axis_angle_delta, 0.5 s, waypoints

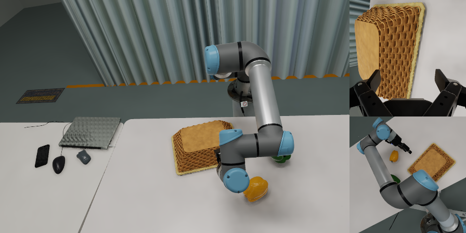R 594 210 109, -44 -53 -72, 40 61 -69, 88. Camera 1063 597 1039, -44 -56 -70, -63 75 -20

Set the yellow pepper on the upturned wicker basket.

position: -1.4 13.3 -0.7; rotation: 0.80 -0.46 0.39 44.9; gripper: 8.9
